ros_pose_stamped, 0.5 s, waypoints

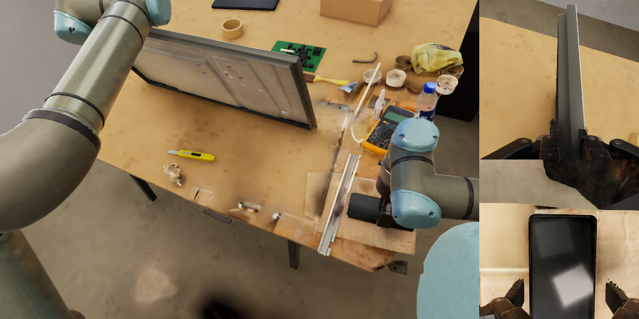R 414 -213 27, 0 0 -100, -97 24 0, 87. L 776 503 375, 48 30 -82, 86 -36 37, 21. Camera 1 -2 851, 56 18 -81, 10 -98 -15
right_pose: {position: {x: 0.4143, y: -0.2133, z: 0.0267}, orientation: {x: 0.617, y: -0.787, z: 0.000, w: 0.001}}
right_gripper: {position: 0.0873}
left_pose: {position: {x: 0.7755, y: 0.5031, z: 0.3755}, orientation: {x: 0.768, y: 0.566, z: 0.299, w: 0.023}}
left_gripper: {position: 0.0208}

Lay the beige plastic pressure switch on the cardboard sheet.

right_pose: {position: {x: 0.4335, y: -0.1107, z: 0.0867}, orientation: {x: 0.572, y: -0.820, z: -0.008, w: -0.015}}
right_gripper: {position: 0.0762}
left_pose: {position: {x: 0.7761, y: 0.5027, z: 0.3759}, orientation: {x: 0.768, y: 0.566, z: 0.299, w: 0.024}}
left_gripper: {position: 0.0003}
